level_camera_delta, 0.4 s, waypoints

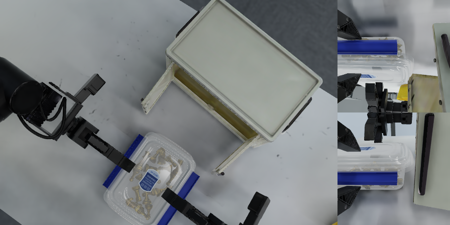R 6 895 -42, -73 44 53, 36 90 -26, 62. L -103 892 36, 72 44 -53, 36 -90 -26, 62. Camera 954, 0 98 18, 100 0 0

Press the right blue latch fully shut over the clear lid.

R501498499495500494474 L499498503505500506475
